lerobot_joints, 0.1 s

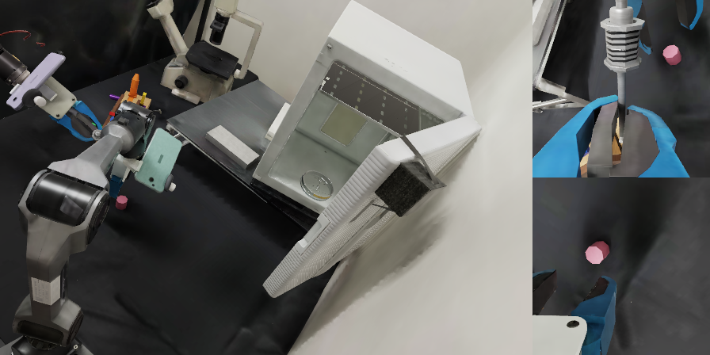R joints 26 94 -78 3 66 -137, 337 -83 91, 15 13 -98, -89 -42 -19, 50. L joints 0 85 -62 -59 57 -95, 376 45 146, 40 -73 -56, -83 -3 -55, 5. Camera -174 -509 867, 74 13 -66, 47 -80 37
{"right_j1.pos": 25.8, "right_j2.pos": 94.2, "right_j3.pos": -77.8, "right_j4.pos": 3.4, "right_j5.pos": 66.5, "right_j6.pos": -137.2, "right_grip.pos": 34, "left_j1.pos": 0.1, "left_j2.pos": 84.9, "left_j3.pos": -61.7, "left_j4.pos": -58.8, "left_j5.pos": 57.0, "left_j6.pos": -95.5, "left_grip.pos": 4}

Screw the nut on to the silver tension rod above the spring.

{"right_j1.pos": 26.2, "right_j2.pos": 95.6, "right_j3.pos": -78.1, "right_j4.pos": 1.4, "right_j5.pos": 67.2, "right_j6.pos": -141.0, "right_grip.pos": 34, "left_j1.pos": 0.1, "left_j2.pos": 84.9, "left_j3.pos": -61.7, "left_j4.pos": -58.8, "left_j5.pos": 57.0, "left_j6.pos": -95.5, "left_grip.pos": 0}
